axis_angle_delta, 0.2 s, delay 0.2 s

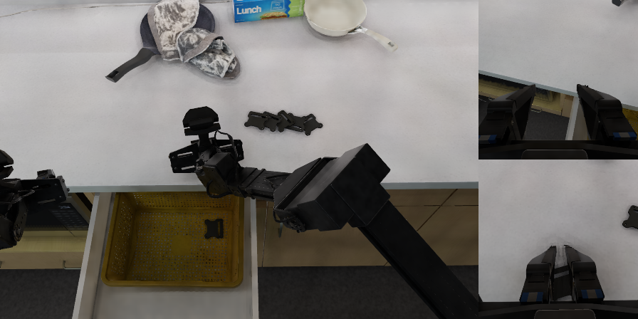R 499 105 22, 74 15 -66, 20 -98 0, 13. L 370 417 123, 78 19 -59, 23 -97 0, 58. Camera -15 15 845, 50 1 -87, -1 -100 -2

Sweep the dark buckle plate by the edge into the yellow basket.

right position: -4.7 0.3 -1.3; rotation: -0.58 0.81 0.00 1.1; gripper: 1.2
left position: 0.0 0.0 0.0; rotation: -0.34 0.94 -0.07 0.1; gripper: 5.9
